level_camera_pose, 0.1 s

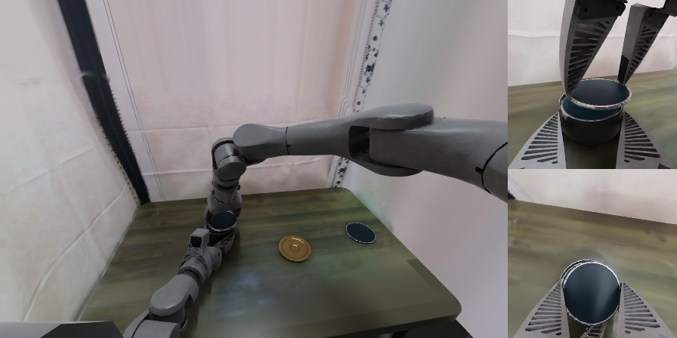R -112 506 574, -15 90 40, 94 1 35, 96. L -129 563 551, 13 31 94, 99 -1 -14, 103. Base. Camera 582, 0 47 88, 100 0 0
R472626393485590540594501535096 L468641388513531594599499486103 B500500500

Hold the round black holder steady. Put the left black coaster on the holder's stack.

R470626395484590540594501535084 L468641388513531594599499486089
